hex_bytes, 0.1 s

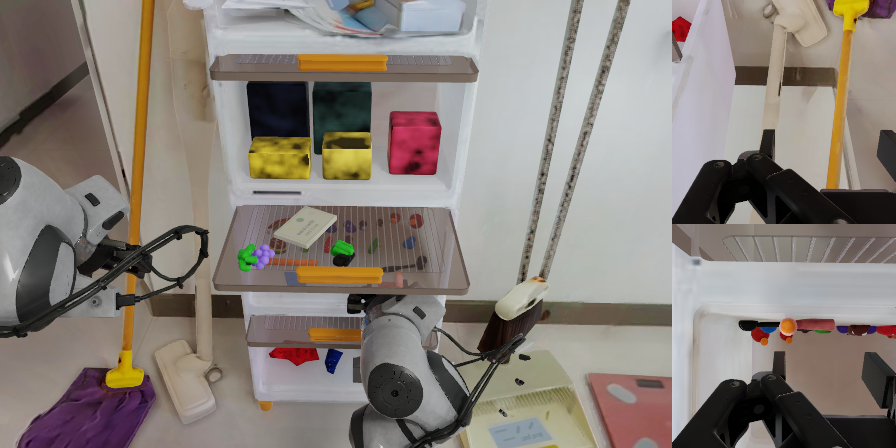R 93 654 757, 6 31 95, -100 1 6, 61. L -349 543 664, -1 81 59, -100 -1 1, 79. Camera 947, 0 56 83, 100 0 0

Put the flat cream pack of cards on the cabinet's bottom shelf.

8117ED7A88067FD8075027E579A7797FE7D67F41C9
